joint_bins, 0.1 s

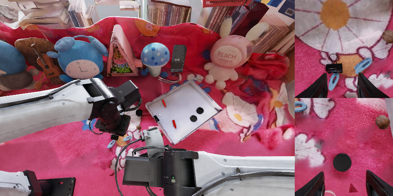R joints 83 82 47 -48 17 66, 79 -70 50, 30 8 -95, 26 -96 0, 55. L joints -53 100 70 -59 1 -36, 182 61 56, -2 -1 -100, -29 -96 2, 41. Camera 35 -26 547, 50 -7 -86, -7 -100 4

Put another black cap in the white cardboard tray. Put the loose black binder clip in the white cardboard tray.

128 128 128 128 128 128 146 128 129 129 127 128 129 107
